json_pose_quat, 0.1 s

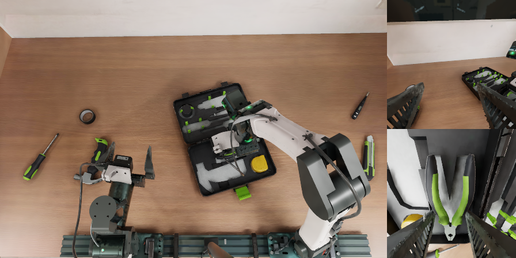R 304 -88 32, 0 1 -100, 96 27 0, 56. L 244 226 196, 99 -13 -8, -13 -99 -5, 94. Camera 38 45 886, 35 2 -93, 0 -100 -2
{"right": {"position": [0.304, -0.088, 0.032], "rotation": [0.003, -0.604, -0.797, -0.005], "gripper": 0.056}, "left": {"position": [0.244, 0.226, 0.196], "rotation": [0.026, 0.732, -0.066, 0.678], "gripper": 0.094}}

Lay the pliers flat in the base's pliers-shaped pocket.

{"right": {"position": [0.299, -0.090, 0.016], "rotation": [0.013, -0.604, -0.797, 0.015], "gripper": 0.015}}
